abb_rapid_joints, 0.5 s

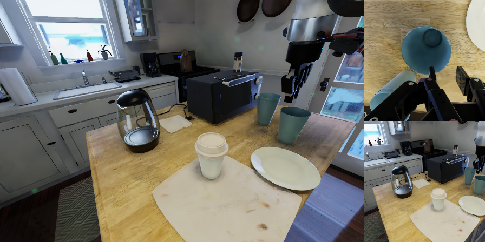R joints -10 1 -2 -133 -14 136 2, 505 -136 186, 1 -17 -99, 7 98 -17, 34. Camera 376 410 353, 71 -53 -46, -62 -78 -7
MoveAbsJ [-9.7,0.7,-2.2,-132.9,-14.2,135.9,1.7], vmax, fine, tool0;
g_MoveTo 33.7;

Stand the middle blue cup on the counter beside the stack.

MoveAbsJ [-12.5,14.4,-2.5,-114.0,-10.2,130.2,-5.3], vmax, fine, tool0;
g_MoveTo 33.9;
